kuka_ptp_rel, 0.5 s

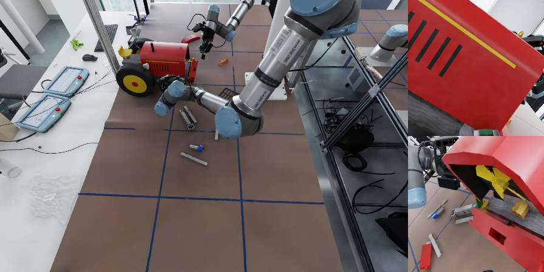R joints 31 -67 92 -16 108 58, 424 -60 182, 21 79 -57, 57 -58 -58, 1. L joints -48 -127 -70 -38 -224 111, 554 127 159, -20 -96 -19, -83 6 56, 17. Camera 375 1114 1009, 2 -56 -83, -100 -3 0

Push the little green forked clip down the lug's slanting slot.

R: GRIP(0.0)
L: PTP_REL {A1 -0.10, A2 -0.08, A3 -0.08, A4 0.03, A5 -0.13, A6 -0.21}
L: GRIP(0.3)
